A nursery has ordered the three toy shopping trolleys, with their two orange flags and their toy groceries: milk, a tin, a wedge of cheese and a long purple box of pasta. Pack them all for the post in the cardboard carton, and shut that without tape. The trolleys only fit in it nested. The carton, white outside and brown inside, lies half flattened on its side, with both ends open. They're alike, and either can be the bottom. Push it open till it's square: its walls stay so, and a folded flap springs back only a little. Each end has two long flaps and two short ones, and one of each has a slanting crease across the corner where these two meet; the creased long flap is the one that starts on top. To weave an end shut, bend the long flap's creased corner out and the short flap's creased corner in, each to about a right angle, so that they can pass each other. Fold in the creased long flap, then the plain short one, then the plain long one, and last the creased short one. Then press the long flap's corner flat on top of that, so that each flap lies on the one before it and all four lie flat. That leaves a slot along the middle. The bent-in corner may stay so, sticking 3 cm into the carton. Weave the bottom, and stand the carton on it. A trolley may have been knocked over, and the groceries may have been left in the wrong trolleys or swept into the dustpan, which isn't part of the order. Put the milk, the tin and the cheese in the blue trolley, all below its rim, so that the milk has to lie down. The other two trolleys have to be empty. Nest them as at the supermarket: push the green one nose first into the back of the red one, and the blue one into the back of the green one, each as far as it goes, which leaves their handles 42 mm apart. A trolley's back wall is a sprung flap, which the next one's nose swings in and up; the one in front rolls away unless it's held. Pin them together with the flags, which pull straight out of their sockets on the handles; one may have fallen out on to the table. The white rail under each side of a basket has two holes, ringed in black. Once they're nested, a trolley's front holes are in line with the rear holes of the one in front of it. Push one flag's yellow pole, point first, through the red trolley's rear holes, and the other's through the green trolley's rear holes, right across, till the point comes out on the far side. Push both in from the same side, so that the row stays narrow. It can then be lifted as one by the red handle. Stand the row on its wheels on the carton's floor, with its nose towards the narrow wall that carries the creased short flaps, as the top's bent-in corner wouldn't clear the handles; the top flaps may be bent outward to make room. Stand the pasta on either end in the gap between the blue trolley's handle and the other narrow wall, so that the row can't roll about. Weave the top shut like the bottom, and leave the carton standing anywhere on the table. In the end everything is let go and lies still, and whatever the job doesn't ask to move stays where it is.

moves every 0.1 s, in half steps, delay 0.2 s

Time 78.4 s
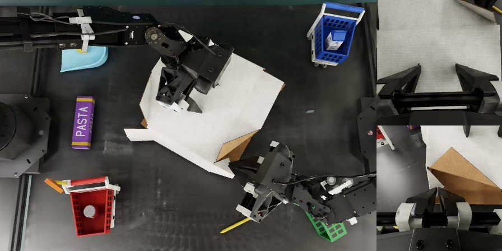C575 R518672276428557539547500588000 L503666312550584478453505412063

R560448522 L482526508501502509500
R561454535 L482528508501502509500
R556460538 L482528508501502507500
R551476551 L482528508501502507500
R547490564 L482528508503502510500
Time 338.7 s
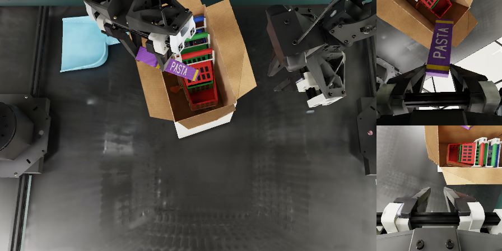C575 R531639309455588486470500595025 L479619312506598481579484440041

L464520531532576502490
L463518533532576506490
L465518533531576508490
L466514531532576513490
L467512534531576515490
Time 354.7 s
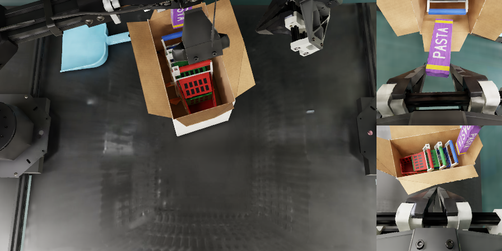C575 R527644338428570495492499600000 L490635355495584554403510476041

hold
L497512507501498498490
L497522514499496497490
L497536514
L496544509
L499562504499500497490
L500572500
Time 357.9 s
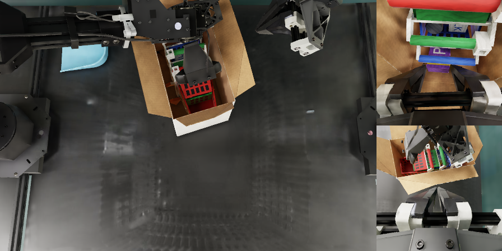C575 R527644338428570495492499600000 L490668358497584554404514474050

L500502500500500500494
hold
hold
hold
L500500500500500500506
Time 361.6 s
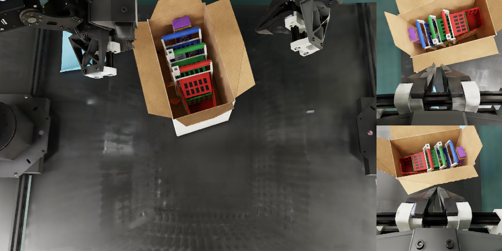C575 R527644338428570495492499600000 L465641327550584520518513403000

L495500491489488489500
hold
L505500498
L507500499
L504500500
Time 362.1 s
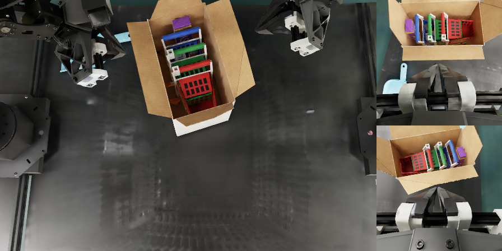C575 R527644338428570495492499600000 L463640325554582519528504404000

L504500500
hold
hold
hold
hold
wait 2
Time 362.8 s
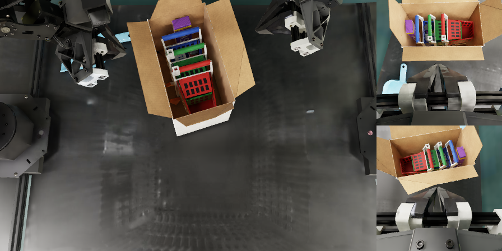C575 R527644338428570495492499600000 L463641325555582519528504404000

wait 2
R499522502 L499524493
R501546503 L498548484
R501570503 L494566478
R504578501 L493572475
R506580502 L490574477
R506582500494502498500 L492572477
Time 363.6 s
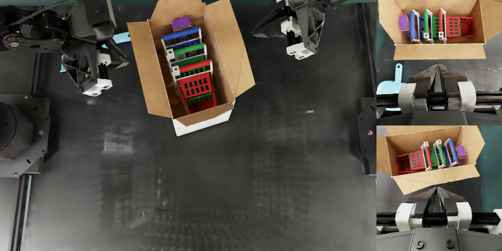C575 R526651339427569495491497600000 L463649322555581519528503404000

R489558496494502498500 L511548489
R470534488495502496500 L532526502
R464502483 L538498507
R460474482 L541472510
R463462485 L539460509
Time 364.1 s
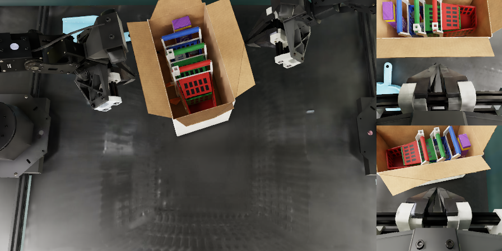C575 R522660339428569496493499600000 L466659320554582519528503404000

R463462485 L539458511
R462470482 L539464511
R461476484 L537468509
R486470481 L518458509
R510460480 L500446511
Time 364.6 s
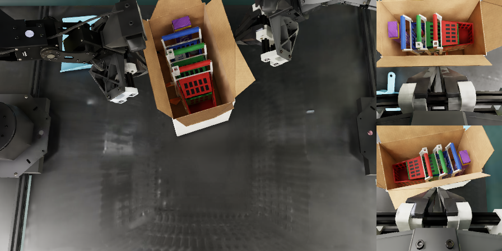C575 R515652337428569496493499600000 L474652322554582519528503404000

R521456463 L490438513
R519458454 L487434516
R512474453 L490446515
R512492455 L493464512
R510500459 L495476507
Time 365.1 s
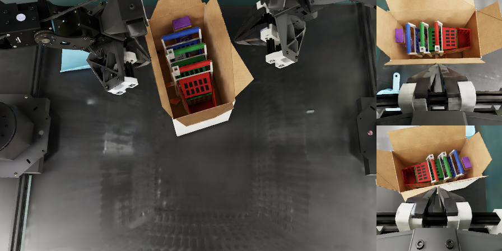C575 R517644332428569496493499600000 L474644324553583518528503404000

R507502462 L498480506
R505504465 L497482507
R507504473 L497482507
R506504474 L497482507
R508504475 L500486506
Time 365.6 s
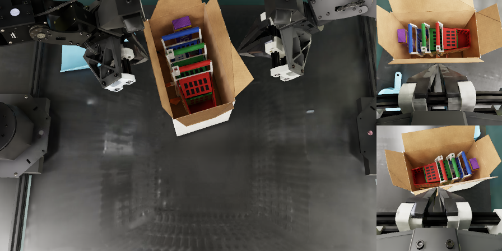C575 R518643325428569495493499600000 L473642324554582518528503404000

R506504474 L501492503
R505506478
R504508484
R504508489
R504508491
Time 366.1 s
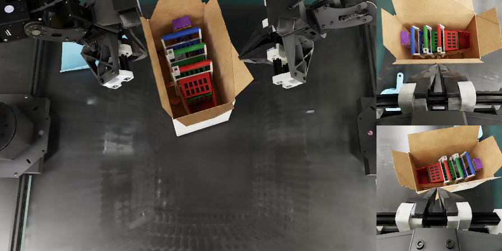C575 R518642322428569495492499600000 L473641324555582519528503404000

R504508491
R504508491
R503506493
R503504497
hold
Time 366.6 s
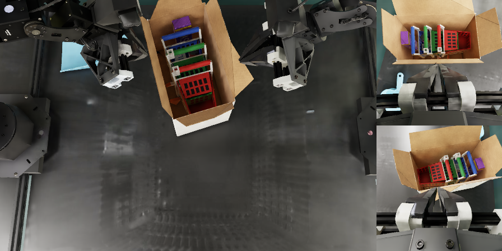C575 R519643321428570495492499600000 L473641325555582519528503404000

hold
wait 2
R507524483
R513546467
R515548463
R509540484
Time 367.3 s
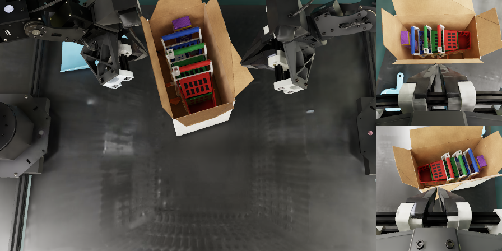C575 R520647319428570495493499600000 L473641325555582519528503404000

R503536508
R501542520
R502548527
R503548529
R502548527
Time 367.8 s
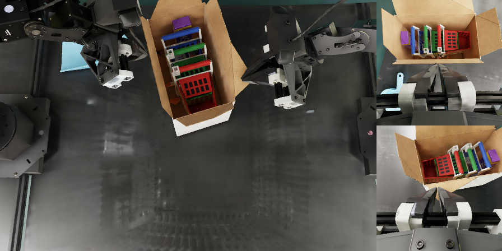C575 R521655317428569494490498600000 L473641325555582519528503404000

R503538520
R504522517
R505488493
R507460477
R505436461
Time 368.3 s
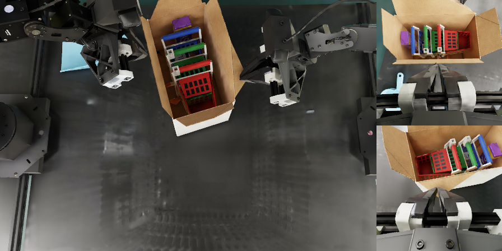C575 R521660320428569495492500600000 L473641325555582519528503404000

R499424450504496501500
R503450439506496502500
R507478429506496502500
R508494438506496502500
R507512440
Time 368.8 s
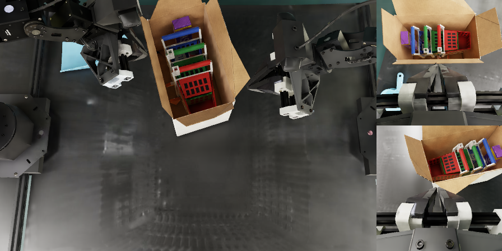C575 R523649308428570495494501600000 L473641325555582519528503404000

R503522439
R474530453
R447538470504496500500
R449520508
R458492528
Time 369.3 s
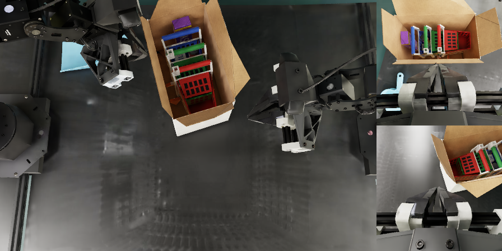C575 R521655296429570495493500600000 L473641325555582519528503404000

R466478542
R466478551
R462488545
R459498537
R458506528
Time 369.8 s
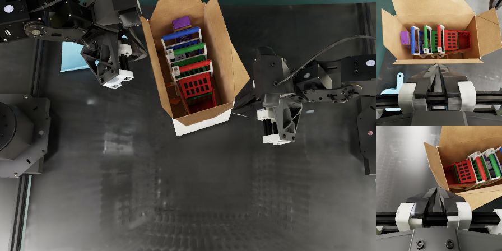C575 R514654302429570495492500600000 L473641325555582519528503404000

R459512522
R471506518
R481498514
R507472520
R527450524
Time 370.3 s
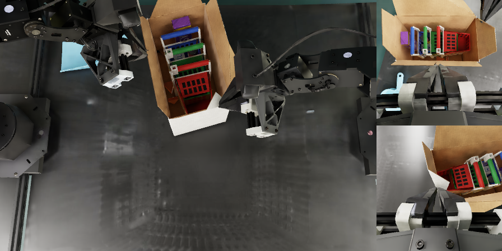C575 R509656304429570494492500600000 L473641325555582519528503404000

R538440545
R539444563
R539456574
R538464578
R532470580
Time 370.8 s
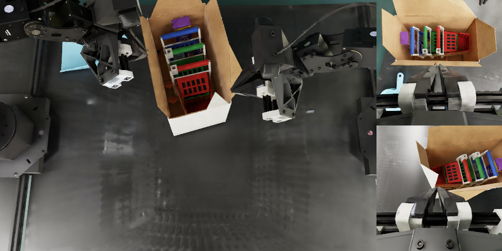C575 R518647314429570495492499600000 L473641325555582519528503404000

R527468582
R515472558
R499480560
R489486571
R485492591
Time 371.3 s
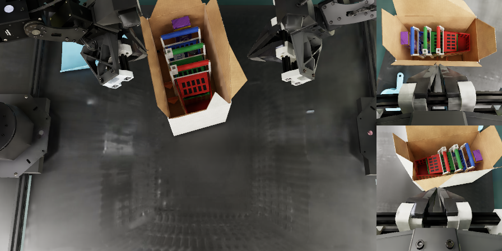C575 R523644326429570494492500600000 L473641325555582519528503404000

R489496571
R486502568
R482508572
R485510576
R490534552
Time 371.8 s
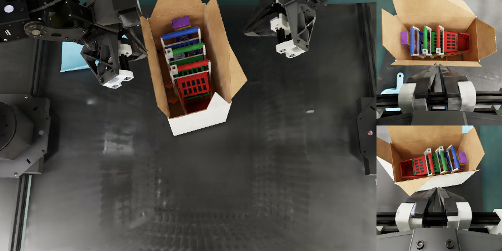C575 R520645340429570494492499600000 L473641325555582519528503404000

R493556527
R497546512
R490526504
R475510498
R458506492
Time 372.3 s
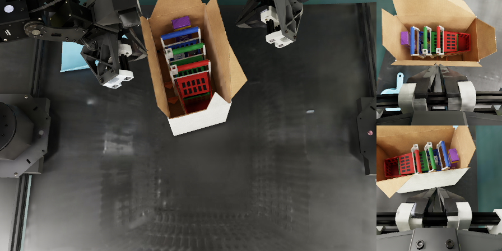C575 R518652346428569495492499600000 L473641325555582519528503404000

R441498485
R427502483
R421508483
R441504487
R451522487
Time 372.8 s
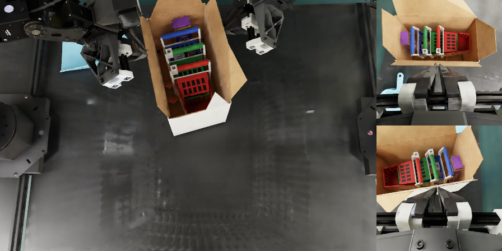C575 R506656343429570495493500600000 L473641325555582519528503404000

R453544488
R463536489
R472522506
R478514523
R487486533
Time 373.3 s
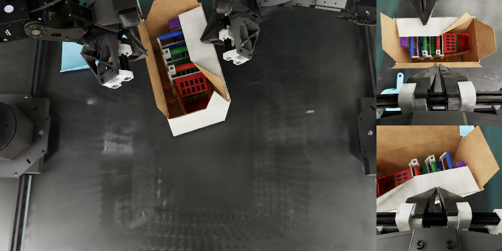C575 R500662342428569496494500600000 L473641325555582519528503404000

R497464540
R509420542
R515382543
R511400530505500504500
R507434520506500507500
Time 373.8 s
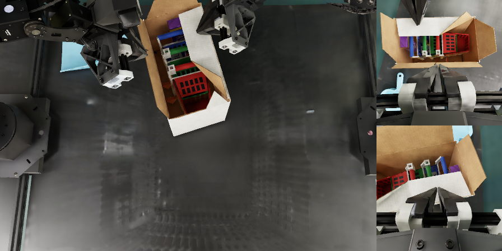C575 R499654347430571493492502600000 L473641325555582519528503404000

R502466512505500504500
R502472512
R500470511
R498470510502500505500
R501478509
